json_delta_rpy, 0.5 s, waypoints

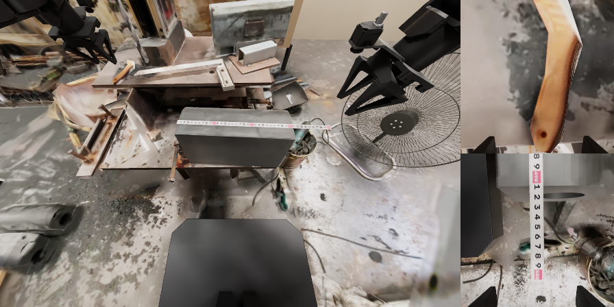R 470 -221 253, 2 35 -94, 100 -5 0, 49. L 681 406 233, 23 -2 -97, -4 -100 1, 52. Base. Camera 221 23 466, 50 1 -86, 1 -100 -1

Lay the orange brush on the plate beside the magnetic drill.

{"right": {"position": {"x": -0.1, "y": 0.0, "z": -0.1}, "grip": 0.50}, "left": {"position": {"x": -13.2, "y": 3.0, "z": 7.6}, "rotation": {"roll": -0.1, "pitch": 0.1, "yaw": -0.3}, "grip": 0.54}}
